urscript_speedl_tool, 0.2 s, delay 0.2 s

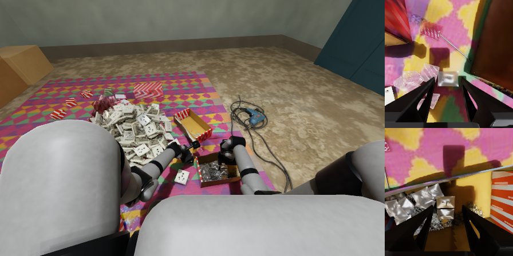R 191 717 405, 1 99 14, 100 -1 -3, 60. L -19 747 457, 39 90 20, 46 0 -89, 55. Base. Camera 765, 0 72 70, 100 1 0

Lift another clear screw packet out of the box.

speedl(in_tool([0.000, 0.000, 0.000, 0.00, 0.00, 0.00]), a=5) # right
rq_move(81) # right
speedl(in_tool([0.069, 0.007, -0.091, -0.01, 0.02, -0.02]), a=5) # left
rq_move(98) # left
set_base([0.000, 0.000, 0.00])
